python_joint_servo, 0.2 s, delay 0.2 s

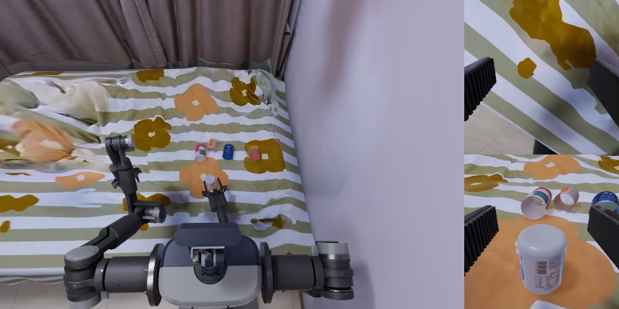R joints 106 -101 -131 -55 87 -26 -78, 558 32 114, 95 26 -19, 27 -96 1, 73. L joints -130 -104 89 -102 22 145 -31, 458 424 262, -6 3 -100, 65 -76 -6, 74. Camera -135 -39 1487, 53 -3 -84, -2 -100 3
right.servo_j([1.859, -1.768, -2.288, -0.962, 1.514, -0.456, -1.364])
right.gripper.move(0.073)
left.servo_j([-2.273, -1.823, 1.552, -1.781, 0.389, 2.522, -0.540])
left.gripper.move(0.074)

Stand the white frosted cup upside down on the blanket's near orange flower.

finish()
